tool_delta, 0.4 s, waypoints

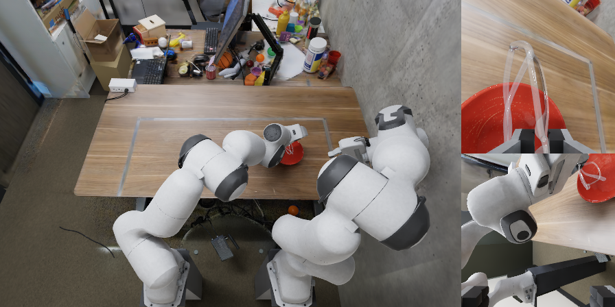R 392 860 506, -86 51 0, 51 86 0, 77. L 278 1050 726, 40 80 44, 87 -48 8, 10. Camera 1176, 1 85 53, 100 -1 0

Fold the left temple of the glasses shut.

R500500500500500500501 L499500503500500500490
